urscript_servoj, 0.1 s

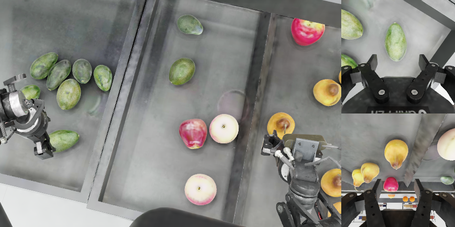R joints 22 -12 43 76 -118 27 -34, 449 -178 158, 65 9 -75, -13 99 0, 62. L joints -65 46 37 -69 -64 12 23, 276 407 119, 4 -7 -100, -85 -53 1, 79. Camera 93 17 1297, 27 9 -96, 30 -95 0
servoj([0.3920, -0.2116, 0.7533, 1.3278, -2.0622, 0.4716, -0.5949]) # right
rq_move(75) # right
servoj([-1.1336, 0.7960, 0.6467, -1.2098, -1.1119, 0.2127, 0.3981]) # left
rq_move(25) # left

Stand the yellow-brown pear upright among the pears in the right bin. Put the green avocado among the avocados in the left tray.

servoj([0.3587, -0.2533, 0.7833, 1.4568, -2.0272, 0.5263, -0.6633]) # right
rq_move(74) # right
servoj([-1.2129, 0.8822, 0.6600, -1.3246, -1.0921, 0.2522, 0.3936]) # left
rq_move(23) # left
